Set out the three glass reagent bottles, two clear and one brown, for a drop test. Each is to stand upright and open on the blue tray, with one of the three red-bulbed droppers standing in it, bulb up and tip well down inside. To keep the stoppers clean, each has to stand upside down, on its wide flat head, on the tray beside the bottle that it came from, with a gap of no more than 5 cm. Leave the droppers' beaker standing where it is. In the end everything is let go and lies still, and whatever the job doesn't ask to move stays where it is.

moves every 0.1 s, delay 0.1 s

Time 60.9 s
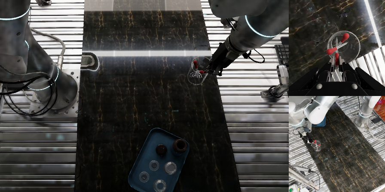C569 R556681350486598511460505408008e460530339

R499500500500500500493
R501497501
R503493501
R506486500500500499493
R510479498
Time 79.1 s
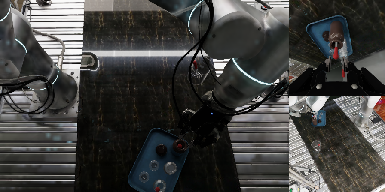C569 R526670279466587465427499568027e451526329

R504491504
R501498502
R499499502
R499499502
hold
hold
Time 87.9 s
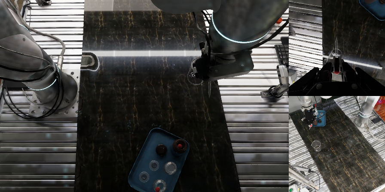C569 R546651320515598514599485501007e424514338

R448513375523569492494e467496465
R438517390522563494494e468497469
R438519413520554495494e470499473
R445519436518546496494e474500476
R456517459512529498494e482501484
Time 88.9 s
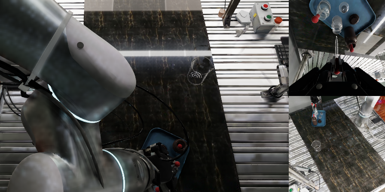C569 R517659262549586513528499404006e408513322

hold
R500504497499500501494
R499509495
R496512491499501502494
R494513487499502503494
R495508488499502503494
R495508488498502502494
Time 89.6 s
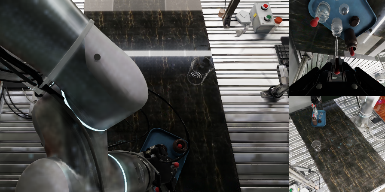C569 R517664261547587513528500404006e419513327

R495511493
R494515497
R496515498500501501494
R499515501
R498516497
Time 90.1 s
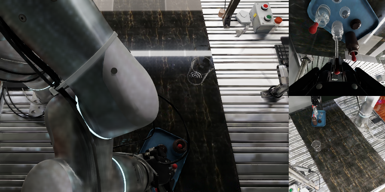C569 R516669261548587513527500404006e432515334

R497517497
R497518498500500501494
R497514499
R497514498
R499515499
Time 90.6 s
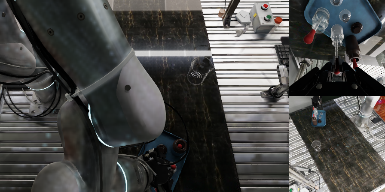C569 R516675261548587513527500404006e442519337

R498517500
R497518499
R497514500
R499513501501499501494
R503512502
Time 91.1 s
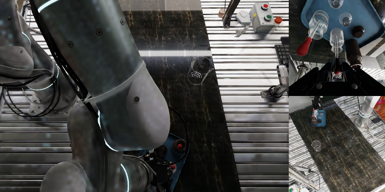C569 R516682261548587514527500404006e450522337

R501509499500500500521
R499504500499500500521
R499500500500500500521
R501498502500500499507
R501492503
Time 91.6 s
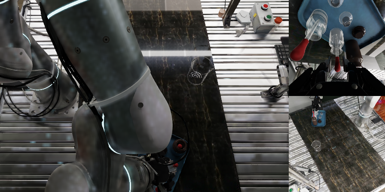C569 R518684262549586514528500404027e451523337

R501486503501500499500
R503477508502499497500
R505470511503499495500
R496462509503500497500
R486456504503500499500
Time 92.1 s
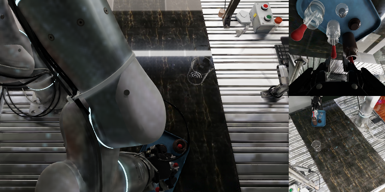C569 R518674264550585517529502404027e438518334

R483451494500500500540
R482451487498501500540
R494468502500498497540
R499487507500498497540
R501499506500499500538
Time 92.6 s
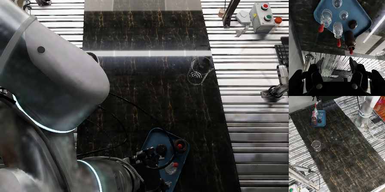C569 R510656258548586514527501404064e396513319

R499501501500499500527
R499501499500499500513
hold
hold
hold
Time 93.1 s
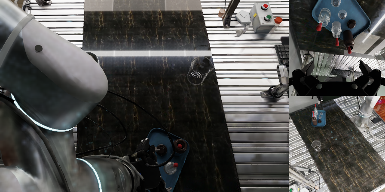C569 R509656259548586515528501404096e395513318

hold
hold
hold
hold
hold
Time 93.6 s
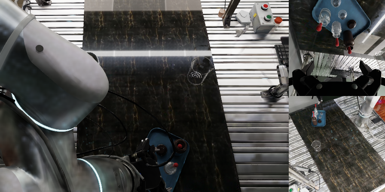C569 R509656259548586515528501404096e395513319

hold
hold
hold
hold
hold
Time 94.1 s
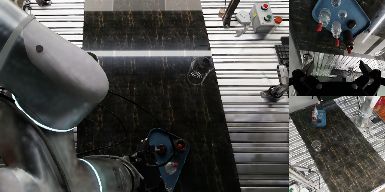C569 R509656259548586515528501404096e396513319

done
